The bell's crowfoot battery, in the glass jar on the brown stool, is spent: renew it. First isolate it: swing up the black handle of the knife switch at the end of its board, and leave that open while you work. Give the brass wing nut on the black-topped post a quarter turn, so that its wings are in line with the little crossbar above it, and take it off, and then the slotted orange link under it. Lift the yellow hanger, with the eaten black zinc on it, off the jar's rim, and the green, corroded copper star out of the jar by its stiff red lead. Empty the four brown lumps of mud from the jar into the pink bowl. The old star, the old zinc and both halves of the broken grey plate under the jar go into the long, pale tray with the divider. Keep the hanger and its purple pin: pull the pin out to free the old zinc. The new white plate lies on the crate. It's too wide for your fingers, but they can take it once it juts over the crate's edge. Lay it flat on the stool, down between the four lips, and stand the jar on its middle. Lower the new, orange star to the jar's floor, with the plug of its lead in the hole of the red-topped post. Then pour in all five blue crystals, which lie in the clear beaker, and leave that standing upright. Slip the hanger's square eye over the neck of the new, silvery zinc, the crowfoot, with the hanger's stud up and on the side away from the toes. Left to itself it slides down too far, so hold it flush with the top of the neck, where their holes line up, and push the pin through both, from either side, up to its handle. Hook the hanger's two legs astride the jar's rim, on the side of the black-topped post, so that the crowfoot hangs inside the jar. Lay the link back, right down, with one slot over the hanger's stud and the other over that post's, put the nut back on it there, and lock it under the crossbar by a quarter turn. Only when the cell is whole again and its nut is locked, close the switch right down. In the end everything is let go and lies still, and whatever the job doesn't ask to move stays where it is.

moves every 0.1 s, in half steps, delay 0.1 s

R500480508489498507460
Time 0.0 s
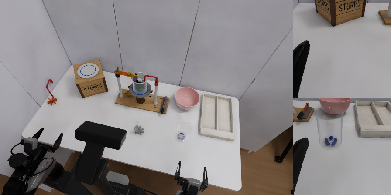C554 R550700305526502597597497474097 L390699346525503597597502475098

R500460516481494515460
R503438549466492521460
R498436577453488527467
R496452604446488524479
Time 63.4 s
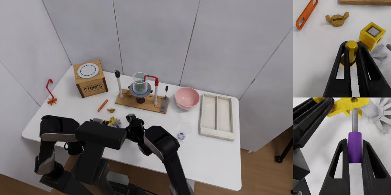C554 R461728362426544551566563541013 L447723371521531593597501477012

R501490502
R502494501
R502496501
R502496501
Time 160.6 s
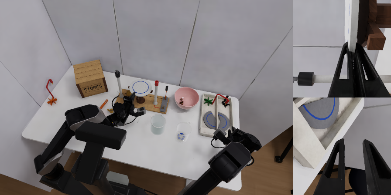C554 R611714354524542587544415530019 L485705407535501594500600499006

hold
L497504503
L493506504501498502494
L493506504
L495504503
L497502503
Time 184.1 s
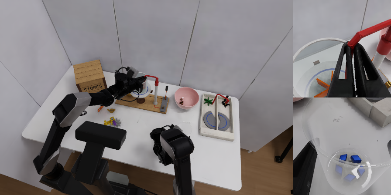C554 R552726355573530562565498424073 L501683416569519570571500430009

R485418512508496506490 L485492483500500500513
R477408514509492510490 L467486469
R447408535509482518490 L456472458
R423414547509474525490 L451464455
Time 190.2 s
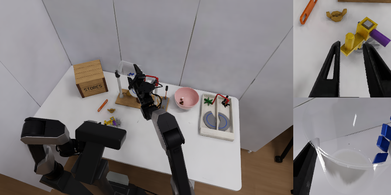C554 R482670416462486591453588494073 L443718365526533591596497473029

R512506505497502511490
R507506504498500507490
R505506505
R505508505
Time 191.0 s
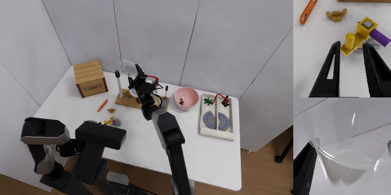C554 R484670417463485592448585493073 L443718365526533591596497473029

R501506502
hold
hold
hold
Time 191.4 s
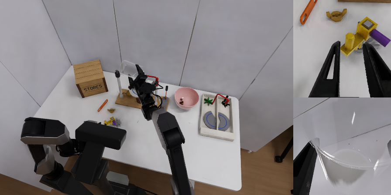C554 R484670417463485592448585493073 L443718365526533591596497473029

hold
R491494498504500484490 L503508510499498498500
R482488494507500471490 L503514520
R471486493508500452490 L502522524
R464482491510498437490 L500524525500496500500
R464466489511498433490 L502524524
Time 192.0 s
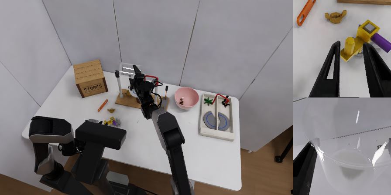C554 R481672417460496592480598496073 L445721369526532591597495475029

R466454490511498433490 L504524522
R471444491512498435490 L500514515
R475442492512498435490 L497506505
R480446493511498433490 L498500501500500500471
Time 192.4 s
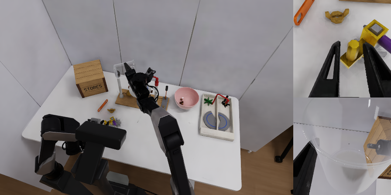C554 R476667417460509591525597502073 L445724372525533591597495475029

R482450494511498433490 L498500501502500499471
R495472474498498438490 L498500501502500499484
R506496453485498442490 L500500500500500500488
R528518426474500457490 L500500500500500500488
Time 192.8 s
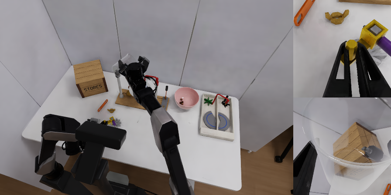C554 R477661412468530590571570502073 L445724372525532591597495475012

R543530412470504473490 L500500500500500500488
R565542409476514473490
R577530416490520476490
R581536421496522476490
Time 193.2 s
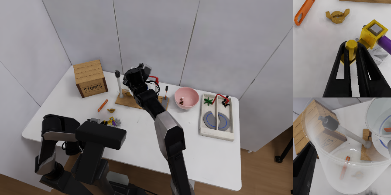C554 R486671399482549585582555486073 L445724372525532591597495475012

R585538428502524475490
R584544433502526477490
R584548434502526477490
R585552436502526475490
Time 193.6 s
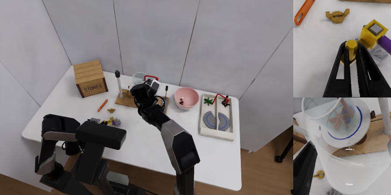C554 R503683387507551586586540469073 L445724372525532591597495475012

R587556438502528475490
R586558440502528475490
R586560440502526475490
R586562442499528473490
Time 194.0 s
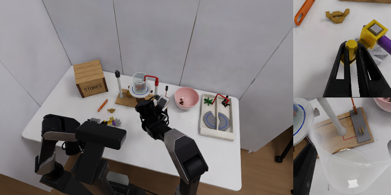C554 R522697374535546582584524451073 L445724372525532591597495475012

R588566442497530474490
R586568442497528474490
R588570442497528474490
R588572442497530472490
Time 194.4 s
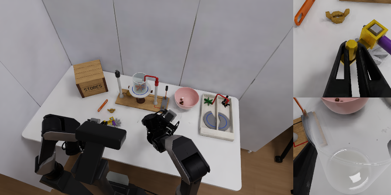C554 R539709363558537573575511435073 L445724372525532591597495475012

R591574443497530472490
R560572461495520481490
R535570476493512489490
R514554490492504494490
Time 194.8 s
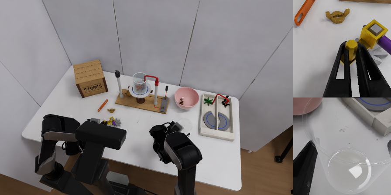C554 R551720356571529564566504425073 L445724372525532591597495475012

R506544492492502494490
R503524497495502497490
R503512497
hold
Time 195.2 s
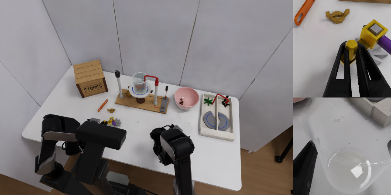C554 R552726355572530562565500424073 L445724372525532591597495475012

hold
hold
R500498500499500498525 L502474499
R498500499499500498525 L504448499501500498490
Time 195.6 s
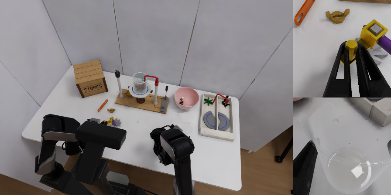C554 R552726355572530562565500424076 L445724371524533591597497475012

R482486488502500499521 L509418510503506495490
R467474478502498499505 L513404519503512495490
R455462477 L516390537502520493490
R452460475 L521382550503528495490
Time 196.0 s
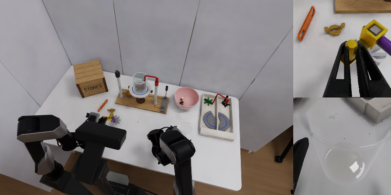C554 R550724351574529560564498423097 L447712373531535588594499467012

R452462473 L522376558503528495490
R452462473 L520374559503528495490
R465474486 L518374559505530497490
R481486499 L518372559505530497490
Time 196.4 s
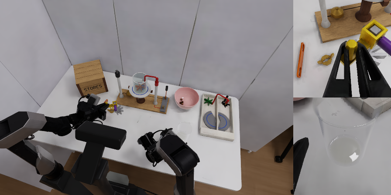C554 R543719346574529561564500423097 L452693382551537577583500445012

R492494502 L518376561504528499490
R496496501 L521378563504530499490
R496498501 L528388569504530499490
R496498501 L532398576504528501490
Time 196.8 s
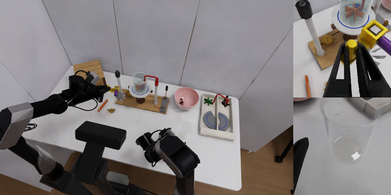C554 R541718346573529562565500424097 L457671392568538562567501426012

L550430586502522501490
L560454594502516499490
L574496592502510499490
L579524589
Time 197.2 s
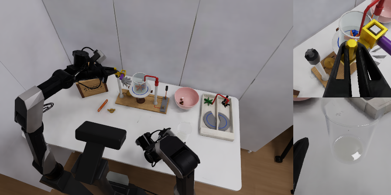C554 R541717346573529562565500424097 L469660410577539551555502416012

L565530568
L552522548
L527500524
L510486506505502497490
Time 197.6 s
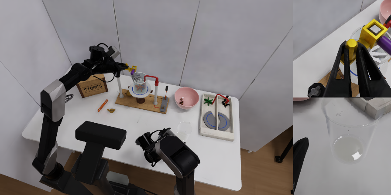C554 R541717346573529562565500424097 L478667421576541550554502416012

L501482498
L501482498
L501484498
L501486498
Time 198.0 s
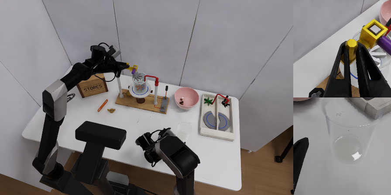C554 R541717346573529562565500424097 L479667422576540550554502416012

L501488498
L501490498
L501494498
hold
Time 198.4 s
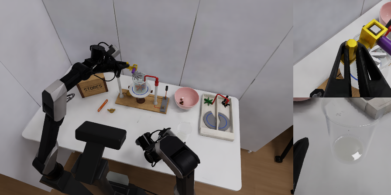C554 R541717346573529562565500424097 L479665421577539551554502416012

hold
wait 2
L504510499499498502490
L510520497
L508528498
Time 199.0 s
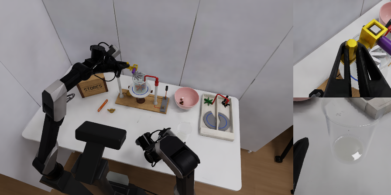C554 R541717346573529562565500424097 L480666421577539551554503416012

L501530498
L496530499
L496528501
L496518501
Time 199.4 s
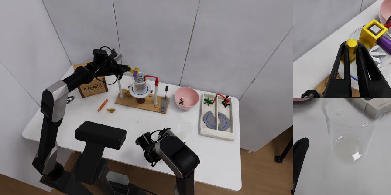C554 R541717346573529562565500424097 L480671421577539551554503416012

L498510501
L499502502
L499498502
hold
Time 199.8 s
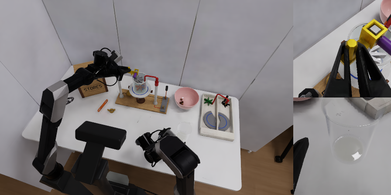C554 R541717346573529562565500424097 L480672421576540551554503416012

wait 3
L498510501
L498520501
L498526501
L498526501
L498522501
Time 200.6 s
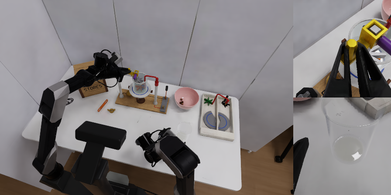C554 R541717346573529562565500424097 L480676421576540551554503416012

L499518498
L499518498
L499520498
L498514501
